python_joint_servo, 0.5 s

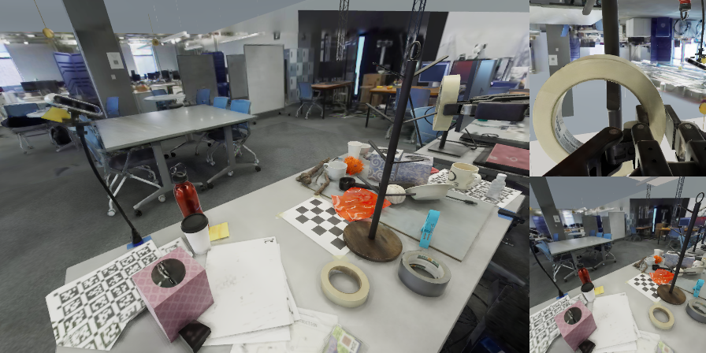R joints 61 -75 -78 -163 7 206 -77, 539 -98 425, 95 30 -9, -30 95 1, 18. Camera 428 455 517, 71 -54 -46, -63 -78 -5
arm.servo_j([1.064, -1.308, -1.360, -2.839, 0.119, 3.600, -1.351])
arm.gripper.move(0.018)

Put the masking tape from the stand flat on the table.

arm.servo_j([0.331, -0.877, -0.675, -2.892, 0.212, 2.881, -0.961])
arm.gripper.move(0.000)
